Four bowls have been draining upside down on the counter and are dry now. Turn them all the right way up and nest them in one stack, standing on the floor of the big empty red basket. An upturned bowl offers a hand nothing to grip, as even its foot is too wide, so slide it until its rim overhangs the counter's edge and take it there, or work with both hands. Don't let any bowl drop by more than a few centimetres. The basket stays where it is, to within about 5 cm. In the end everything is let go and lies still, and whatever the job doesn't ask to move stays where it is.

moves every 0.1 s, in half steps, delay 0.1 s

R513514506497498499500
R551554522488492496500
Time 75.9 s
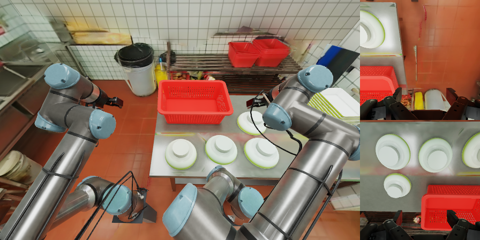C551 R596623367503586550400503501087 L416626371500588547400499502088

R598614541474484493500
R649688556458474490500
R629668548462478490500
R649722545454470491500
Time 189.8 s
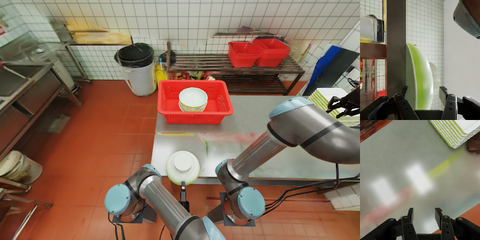C551 R711646372498600508583507444047 L505723310501458591500409458064

L500496500500500500460
L500492500500500500460
L500490500500500500463
L499474503501500502463
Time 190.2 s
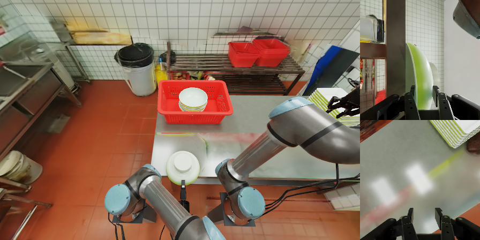C551 R711646372498600508583507444047 L505722310501458591500409458037

L499458503501500502463
L498434507500500500464
L499416509500500500466
L500400517500500500468
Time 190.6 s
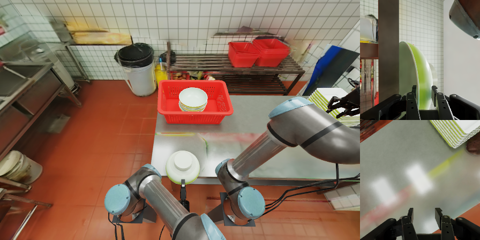C551 R711646372498600508583507444047 L505717310501458591500409458029

L499388522500500500471
L500386528500500500475
L501388532500500500478
L501396536500500500481
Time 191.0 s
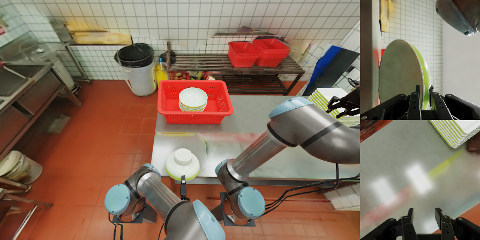C551 R711646372498600508583507444047 L505704313501458591500409458016

L501404538500500500485
L500410540501502502487
L501416542501502502490
L500420545501502502492
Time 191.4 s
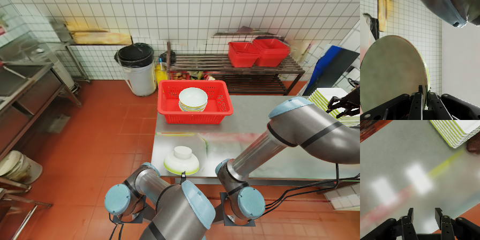C551 R711646372498600508583507444047 L505692317501458591500409458006

L500424547500500500495
L490416559499494485500
L479406570498486471500
L470398579497480458500
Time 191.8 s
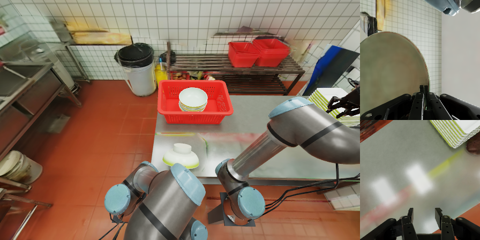C551 R711646372498600508583507444047 L505682323499458591498409458004

L463392584497476450496
L460388587496474444496
L458388588496472442496
L458388588498472441496
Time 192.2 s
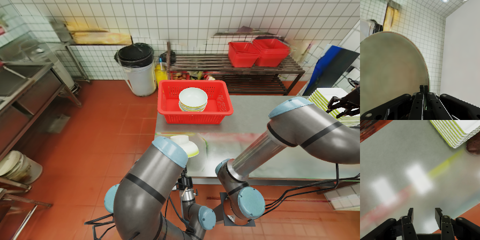C551 R711646372498600508583507444047 L501670333481462590483411459004

L458388588498472441496
L458388588498472441496
L458388588498472441496
L458388588495472440496
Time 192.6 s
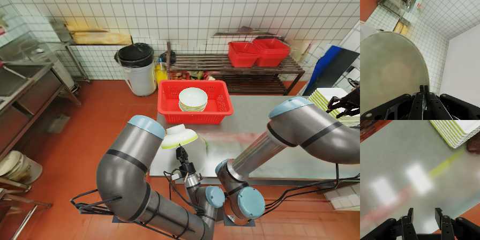C551 R711646372498600508583507444047 L496656344462470588466416457004

L458390588495472440496
L460390587495472440496
L460390587497472439496
L459392585497472439496
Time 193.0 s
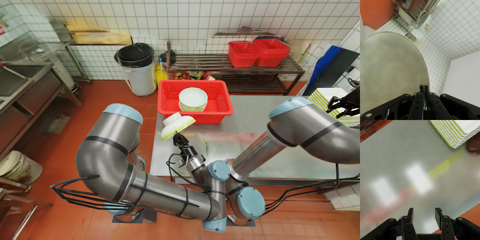C551 R711646372498600508583507444047 L491643354446484583452426454004

L459392585498472441496
L461394585498472441496
L461394585498472441496
L464402577497474446496
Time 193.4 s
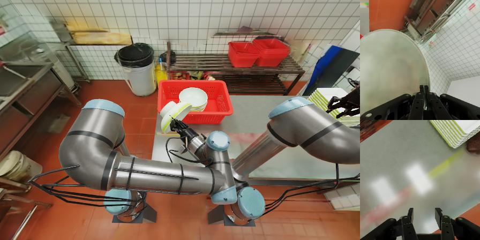C551 R711646372498600508583507444047 L487631364434500576441439448004

L468412569496476448496
L476430556497482458496
L480444544498486467496
L488464530498490477496
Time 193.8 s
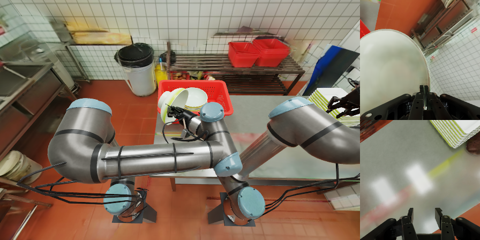C551 R711646372498600508583507444047 L483621372429514569435451443004

L492478520499494485496
L497488510499498492496
L500494506
L501496504
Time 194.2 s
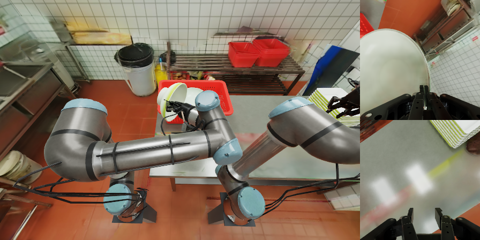C551 R711646372498600508583507444047 L482618374428519567433454441004

hold
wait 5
L503504501503496497496
L512514504506488483496
L530530512512474464496
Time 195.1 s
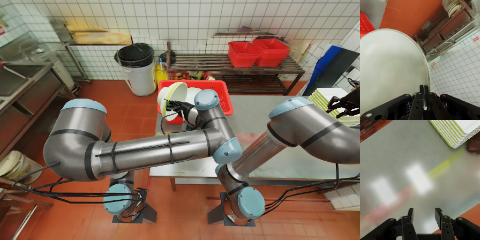C551 R711646372498600508583507444047 L482618375428520567433456441004

L556550524521458441496
L584570542530440419496
L613590563537424399496
L643606588544408383496
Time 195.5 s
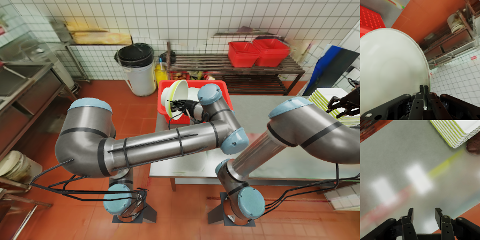C551 R711646372498600508583507444047 L489624378424534556436479426004

L670618619549398373496
L691624649553388365496
L653596625541412397496
L657592649538412396496
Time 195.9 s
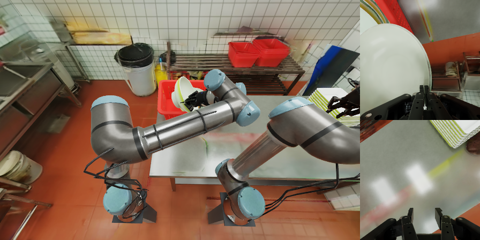C551 R711646372498600508583507444047 L509638391431564534474522406004

L658584670537412399496
L662578696538408394496
L627558660529428417496
L617548668528430419496
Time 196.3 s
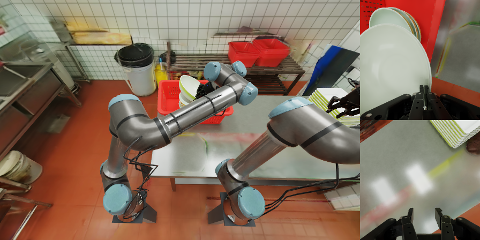C551 R711646372498600508583507444047 L527647411452584524521538410004

L600536661524438427496
L588528651523444434496
L567520624517456449496
L544514586513470465496
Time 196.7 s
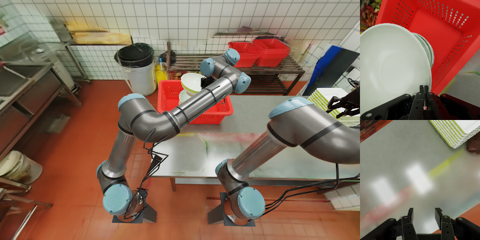C551 R711646372498600508583507444047 L539651429472593524553536423004

L526510552507482478496
L514508527502490489496
L507506512500496496496
L504504505
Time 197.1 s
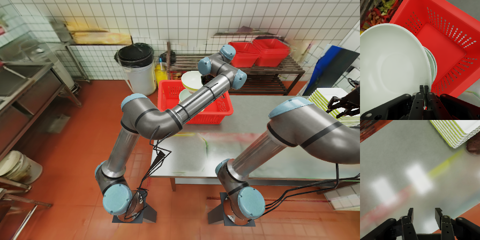C551 R711646372498600508583507444047 L542652435478594525561533428004

L503504503
L503504501
hold
hold
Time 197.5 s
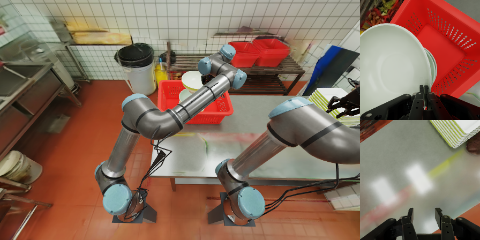C551 R711646372498600508583507444047 L542652436479595525561533428004

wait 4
L503534508501490497496
L507612525504466494496
L510690539508444488496
L507710542508438488496
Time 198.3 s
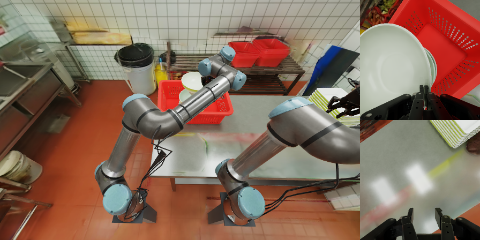C551 R711646372498600508583507444047 L543659437478595524567532433004

L504670533507450491496
L499616522504466494496
L498564511503482497496
L498534505502490499496
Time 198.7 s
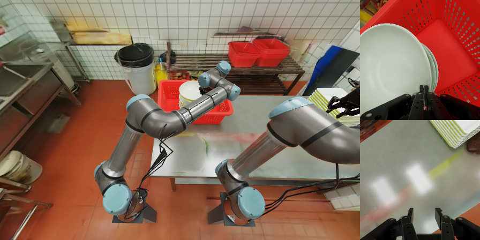C551 R711646372498600508583507444047 L543679441477595522580531449004

L499516503
L499508503
L499504503
hold
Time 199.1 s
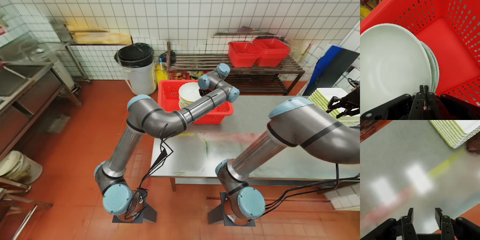C551 R711646372498600508583507444047 L543681441476595522581532451004

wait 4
L499500498
L499502498
L499504498
L500506500
hold
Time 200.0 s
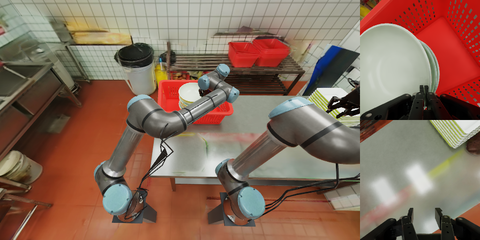C551 R711646372498600508583507444047 L543682441476595522581532450004

L502504499
L500504500
L500506500
L499508498
L499506498
L499508498
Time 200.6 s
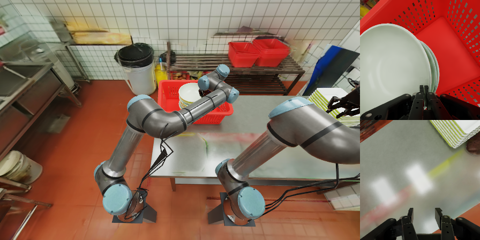C551 R711646372498600508583507444047 L543682442476595522581532450004

L500506500
L502506499
L502508499
L500506500
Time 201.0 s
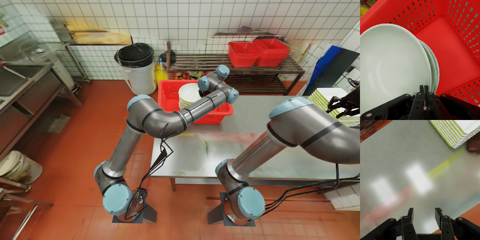C551 R711646372498600508583507444047 L543683442476595522581532450004

L500508500
L499510498
L499510498
L499510498
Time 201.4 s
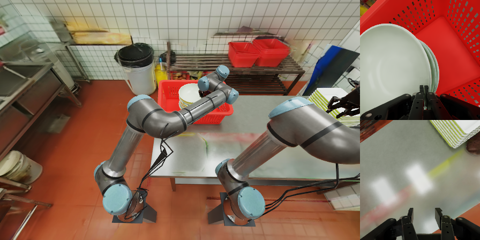C551 R711646372498600508583507444047 L543684442476595522581532450004

L499508498
L500500500
hold
L500498500
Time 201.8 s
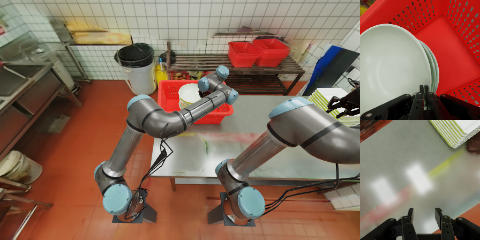C551 R711646372498600508583507444047 L543684442476595522581532451004

L502496499
L503496501
L502498499500500500540
L502498499500500500540
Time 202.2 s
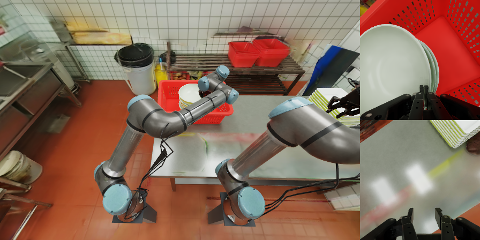C551 R711646372498600508583507444047 L543683442476595522581532450004

L502500499500500500540
L502498499500500500540
L501498497500500500540
L503496497500500500540
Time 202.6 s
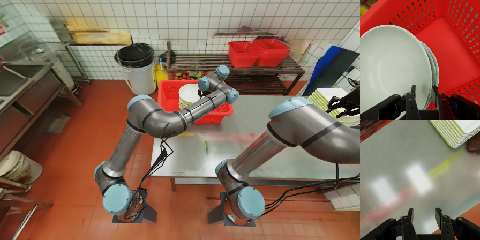C551 R711646372498600508583507444047 L543683442476595522581532450044

L504486494500500500540
L508476493500500500540
L513456489500500500529
L516440486500500500514
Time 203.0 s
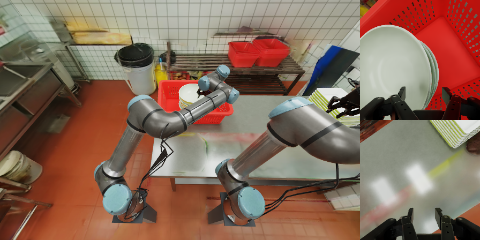C551 R711646372498600508583507444047 L544682441476595522581532450084

L508408480
L499382475
L489360470
L483344466
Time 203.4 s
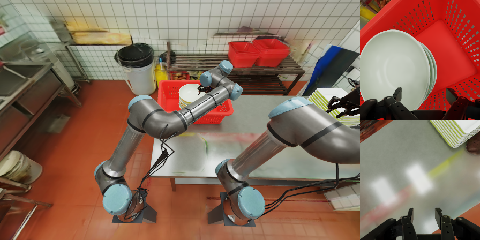C551 R711646372498600508583507444047 L545671439476595522581532450088

L479338465
L476334464
L477344466
L480356469
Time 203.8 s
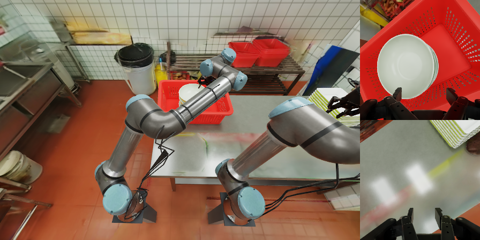C551 R711646372498600508583507444047 L542652435476594522581532450088

L484382474
L488406479
L493440486
L497466491
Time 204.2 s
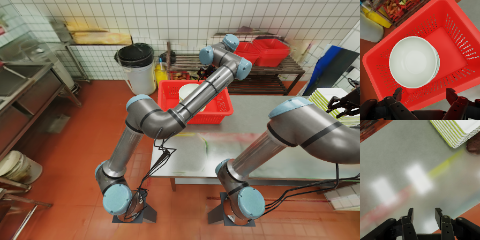C551 R711646372498600508583507444047 L540638432476595522581532451088

L498482494
L499492496
L501496497
hold
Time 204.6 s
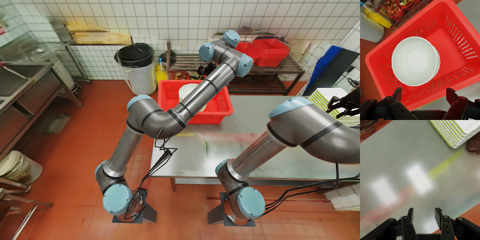C551 R711646372498600508583507444047 L540636432476595522581532451088

hold
hold
hold
hold
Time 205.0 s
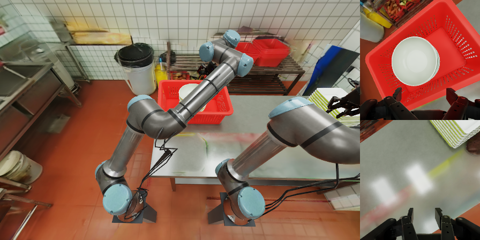C551 R711646372498600508583507444047 L540636432476595522581532450088

hold
hold
hold
hold
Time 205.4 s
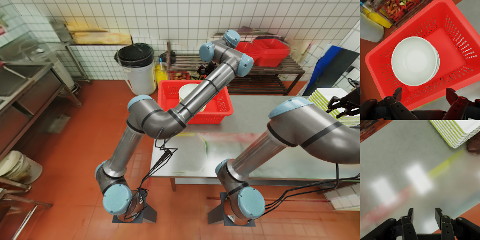C551 R711646372498600508583507444047 L540636432476595522581532450088

hold
hold
hold
hold
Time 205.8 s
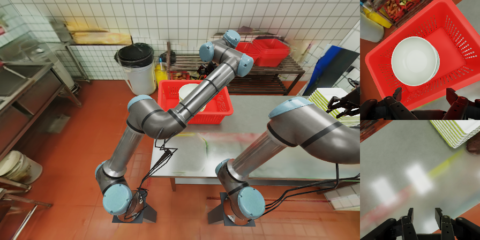C551 R711646372498600508583507444047 L540636432476595522581532450088

hold
hold
hold
hold
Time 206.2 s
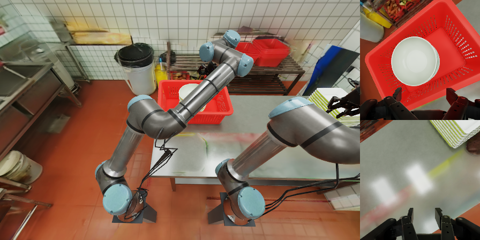C551 R711646372498600508583507444047 L540636432476595522581532450088

done
